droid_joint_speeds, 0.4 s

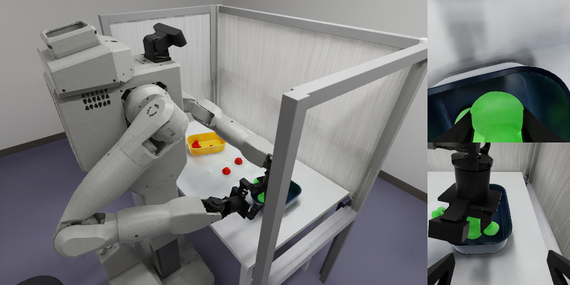R joints 55 1 -23 137 -12 -13 16, 282 -351 186, 94 -2 -34, -1 -100 2, 89. L joints 60 -10 -96 -63 -24 -23 85, 414 -294 71, -11 13 -99, 19 98 10, 42. Camera -279 -844 966, 49 67 -56, 81 -59 0

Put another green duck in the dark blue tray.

[0.00, 0.00, 0.00, 0.00, 0.00, 0.00, 0.00, 0.01, 0.00, 0.00, -0.01, 0.00, 0.00, 0.00, -0.01, 0.91]
